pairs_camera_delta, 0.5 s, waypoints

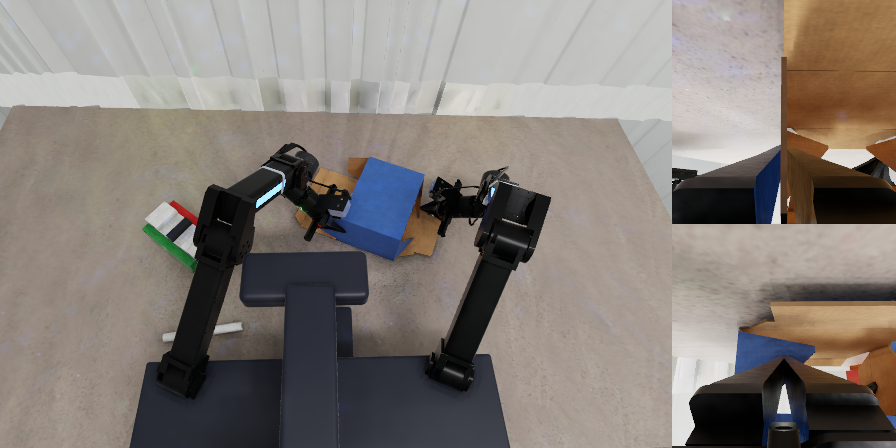R 240 -42 1061, -74 0 67, -41 80 -44, 0. L 15 14 997, 69 58 43, 38 -80 47, 2. Camera 945, 1 -49 -87

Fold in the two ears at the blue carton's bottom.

R: position x=-4 y=+0 z=-3 rotation rx=-0.1 ry=-1.3 rz=+0.4 | L: position x=+2 y=+3 z=+2 rotation rx=-0.2 ry=+0.3 rz=+0.4 grip=-2
